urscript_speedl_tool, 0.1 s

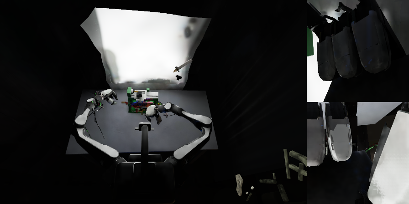R 37 1215 529, -7 75 -66, 88 -27 -40, 57, tips 38 116 71, 42 32 77, 26 76 4, 40 74 -8, 53 73 -26. L -287 1187 703, 94 33 -7, 2 17 99, 28, tips 36 -100 71, 36 -46 72, 20 -73 12, 33 -72 -2, 47 -71 -16. Camera 1301, 2 86 51, 100 -2 0

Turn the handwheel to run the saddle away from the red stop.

speedl(in_tool([-0.011, -0.078, 0.013, 0.14, 0.59, -0.41]), a=5) # right
rq_move(136) # right
set_thumb([0.003, -0.019, -0.002]) # right
set_index([0.002, 0.019, -0.003]) # right
set_middle([0.000, 0.000, 0.000]) # right
set_ring([0.000, 0.000, 0.000]) # right
set_little([0.000, 0.000, 0.000]) # right
speedl(in_tool([0.000, 0.000, 0.000, 0.00, 0.00, 0.00]), a=5) # left
rq_move(161) # left
set_thumb([0.000, 0.000, 0.000]) # left
set_index([0.000, 0.000, 0.000]) # left
set_middle([0.000, 0.000, 0.000]) # left
set_ring([0.000, 0.000, 0.000]) # left
set_little([0.000, 0.000, 0.000]) # left
